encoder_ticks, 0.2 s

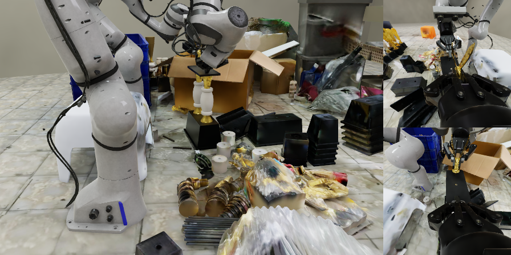R joints 11 -20 25 -142 75 124 71, 315 74 327, -13 79 -61, 99 15 -1, 0. L joints -7 -42 22 -159 -51 99 -64, 302 207 362, -1 -91 -42, -100 2 0, 17. Camera 113 -1140 575, 11 92 -37, 99 -12 0
2176,1816,2338,428,2900,3461,2856,0,1968,1572,2295,241,1471,3180,1315,17

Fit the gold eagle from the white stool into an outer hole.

2177,1828,2352,406,2896,3494,2837,0,1971,1586,2295,215,1468,3206,1347,0
